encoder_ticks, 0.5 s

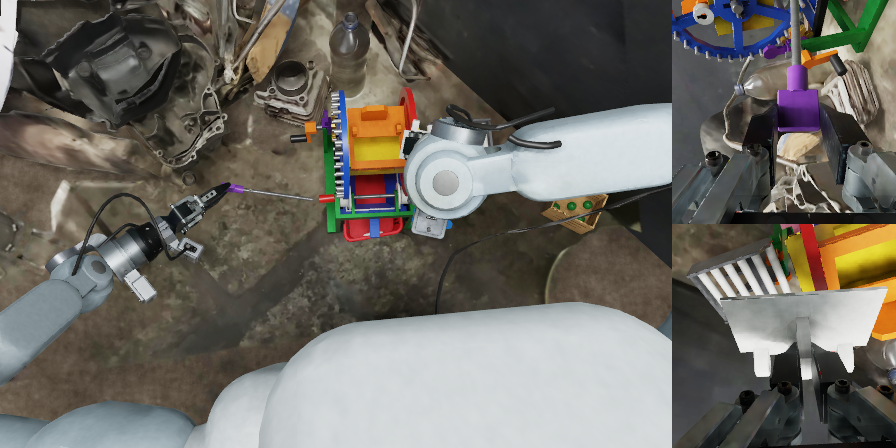R joints 27 50 -81 127 -40 -23 -84, 408 -135 373, 47 -15 -87, 30 95 0, 8. L joints 45 -25 44 -75 59 -13 -48, 405 231 219, 56 -79 -25, -3 29 -96, 26. Camera 104 48 1194, 22 -2 -98, -9 -100 0
2350,2619,1132,3493,1591,1790,1096,8,2555,1759,2548,1197,2719,1898,1503,26

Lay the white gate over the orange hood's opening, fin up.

2411,2737,1058,3420,1631,1850,1222,0,2555,1759,2548,1197,2719,1898,1503,0
